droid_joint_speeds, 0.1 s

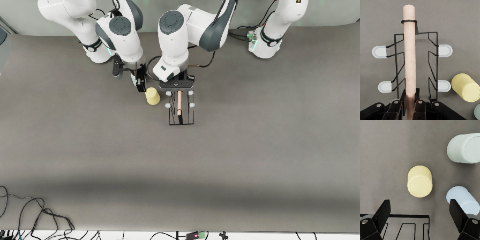R joints 12 -3 34 -139 2 135 134, 325 -174 172, -1 0 -100, -100 -3 1, 88. L joints 76 -38 -117 -96 -34 111 -32, 393 5 232, 1 2 -100, -1 -100 -2, 16. Camera 798 34 936, -34 -4 -94, 0 100 -4

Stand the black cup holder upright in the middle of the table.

[0.04, 0.23, -0.03, -0.04, -0.23, 0.23, 0.17, 0.00, 0.03, -0.11, -0.08, -0.08, -0.12, 0.15, 0.07, 1.00]
